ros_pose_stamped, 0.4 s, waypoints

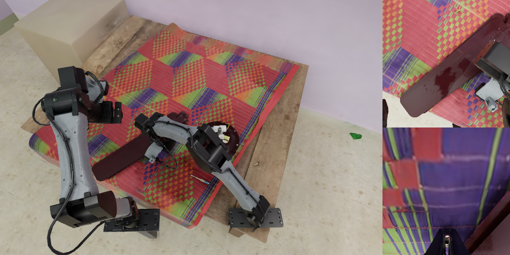R 315 117 15, 15 -11 -98, 58 82 0, 7. L 281 286 325, 48 1 -88, -1 -100 -1, 98. Camera -149 -10 923, 53 1 -85, -1 -100 -2
right_pose: {position: {x: 0.3152, y: 0.1165, z: 0.0150}, orientation: {x: 0.302, y: 0.949, z: -0.028, w: 0.090}}
right_gripper: {position: 0.0068}
left_pose: {position: {x: 0.2808, y: 0.2863, z: 0.3253}, orientation: {x: -0.968, y: 0.005, z: -0.250, w: 0.004}}
left_gripper: {position: 0.0982}

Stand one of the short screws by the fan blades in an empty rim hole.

right_pose: {position: {x: 0.3532, y: 0.0807, z: 0.0784}, orientation: {x: 0.397, y: 0.914, z: 0.079, w: 0.028}}
right_gripper: {position: 0.0011}
left_pose: {position: {x: 0.2808, y: 0.2862, z: 0.3255}, orientation: {x: -0.968, y: 0.005, z: -0.250, w: 0.004}}
